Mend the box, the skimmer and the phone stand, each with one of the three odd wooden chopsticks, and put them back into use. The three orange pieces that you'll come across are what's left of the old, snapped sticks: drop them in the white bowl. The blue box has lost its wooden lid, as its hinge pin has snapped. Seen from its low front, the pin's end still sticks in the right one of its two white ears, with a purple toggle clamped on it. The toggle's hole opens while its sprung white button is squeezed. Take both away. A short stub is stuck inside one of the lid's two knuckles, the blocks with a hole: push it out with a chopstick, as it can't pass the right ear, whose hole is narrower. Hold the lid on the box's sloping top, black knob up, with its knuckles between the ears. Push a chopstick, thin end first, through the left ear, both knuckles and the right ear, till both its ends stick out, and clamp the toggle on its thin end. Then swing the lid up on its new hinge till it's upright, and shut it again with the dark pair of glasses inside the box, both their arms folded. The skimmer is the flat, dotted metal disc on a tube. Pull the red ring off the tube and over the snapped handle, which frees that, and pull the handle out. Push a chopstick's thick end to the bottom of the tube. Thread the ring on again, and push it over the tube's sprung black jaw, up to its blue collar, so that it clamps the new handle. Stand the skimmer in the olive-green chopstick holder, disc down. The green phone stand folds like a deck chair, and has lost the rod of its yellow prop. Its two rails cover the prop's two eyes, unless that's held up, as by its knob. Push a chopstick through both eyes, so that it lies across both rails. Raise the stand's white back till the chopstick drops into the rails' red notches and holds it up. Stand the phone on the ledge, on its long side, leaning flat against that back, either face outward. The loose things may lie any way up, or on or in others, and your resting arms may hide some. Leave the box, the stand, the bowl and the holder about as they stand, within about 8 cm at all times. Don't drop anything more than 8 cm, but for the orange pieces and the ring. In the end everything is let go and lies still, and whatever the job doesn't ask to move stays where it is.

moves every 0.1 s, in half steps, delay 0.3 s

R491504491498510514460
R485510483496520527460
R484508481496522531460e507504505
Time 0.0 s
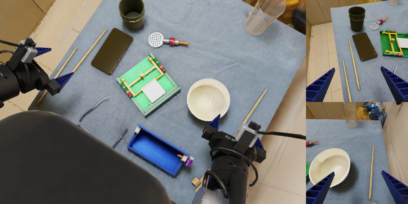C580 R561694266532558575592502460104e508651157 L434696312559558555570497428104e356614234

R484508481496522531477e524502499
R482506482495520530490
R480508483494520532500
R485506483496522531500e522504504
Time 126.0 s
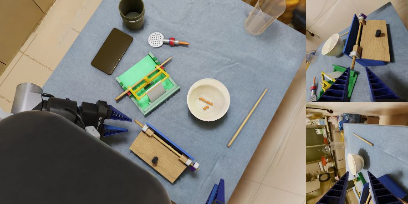C580 R549691225540547579483588457042e504611125 L485705263590541486465550421036e372630279

R476494564497492490500 L500496496475490508500
R468496561497494495500 L498498496480490508500
R484496535 L499498494478490509500
R497498511 L500498491470488511500
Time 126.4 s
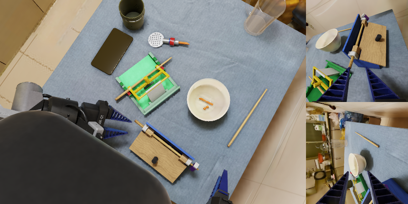C580 R547689235539547579491587452042e502615126 L484705262588545484468531410036e372629279

L500498491468486512500
L499496494468486512500
L498496492468486512500
L499498494470488511500
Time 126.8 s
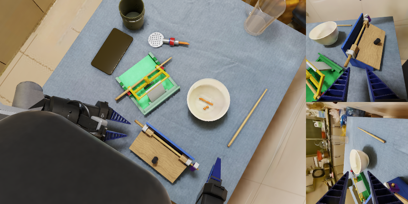C580 R545688238539547579492587452042e499619128 L484705260586548482474511404036e371629278

L500498491467486510500
L500498491468486512500e496510479
L498498492468488512500e496512475
L499496494468486512500
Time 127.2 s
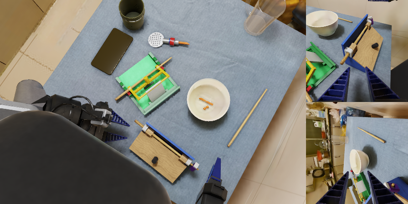C580 R545688238539547579492587452042e499619128 L484705258583551479484485402036e371630276

L498500496471486513500
L499500494470486511500
L500502491468488512500
L499506494469488514500
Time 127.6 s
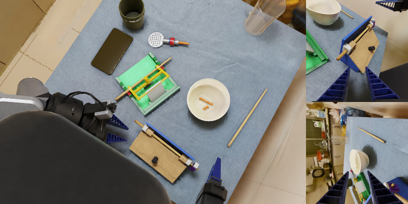C580 R545689238539547579492587452042e499619128 L483705256581553474498458409036e371632273

L500506496468486512500
L497508495468486512500
L497514495471486513500
L500514496471488513500
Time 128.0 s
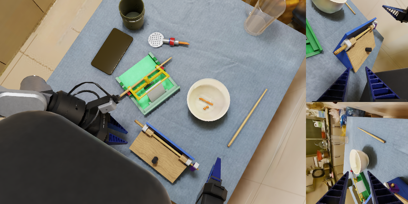C580 R545689238539547579492587452042e499619128 L483706254578553468511437423036e372633274

L499520494468488512500
L497526495468486512500
L495530496471488513500
L497528499476490510500
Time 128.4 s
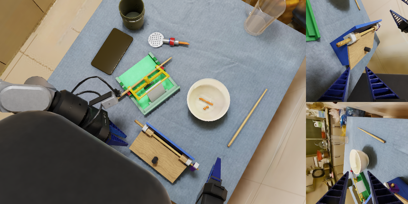C580 R545689238539547579492587452042e499619128 L483709252577552463524422442036e374636273

L500526500481490507500
L498516501491494505500
L497512499493496504500
L497512499491496505500
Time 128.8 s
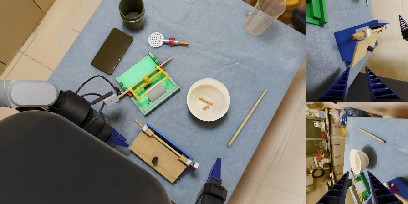C580 R545689238539547579492587452042e499619128 L483714251576550460533416457036e377639272

L497512499491496505500
L500510500490496503500
L500510500490496503500
L499512503493496504500
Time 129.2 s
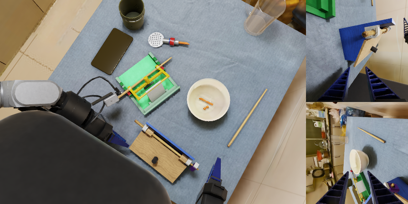C580 R545689238539547579492587452042e499619128 L482716250576550459536415463036e378641271

L500510500493498504500
L500506500
hold
hold
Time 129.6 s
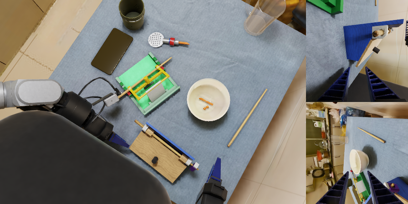C580 R545689238539547579492587452042e499619128 L482718250576549457539413469036e379642270

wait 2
L512502492
L524506481501498497500
L527504477
L520504478
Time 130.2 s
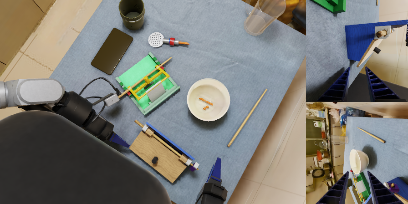C580 R545689238539547579492587452042e499619128 L484719249576549457539413470036e381643270

L514488484495498503500
L509472487489494505500
L503460492483488511500
L501454493475484513500
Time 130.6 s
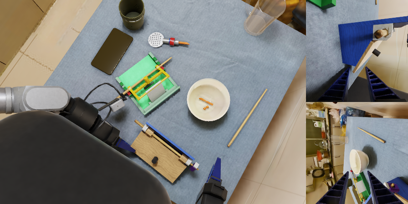C580 R545689238539547579492587452042e499619128 L488718245577548458541413474036e381644270

L504450500473484514500
L505452504472484515500
L506452508473486514500
L504454507472488516500
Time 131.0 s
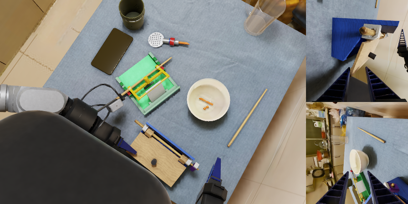C580 R545689238539547579492587452042e499619128 L488710244576549458551414493036e380640274

L507460510474488515495
L507468510474488515495
L505474509471486517495
L505476511471486517500
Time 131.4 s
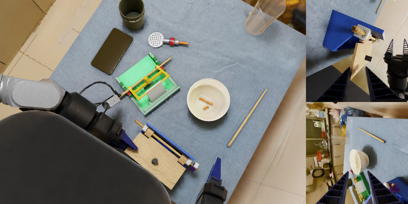C580 R545689238539547579492587452042e499619128 L489701246575549455561423519034e379636280

L507478514472486516500
L508480516473486518500e512478537
L509480518473486518493e516472544
L509482518473486518493
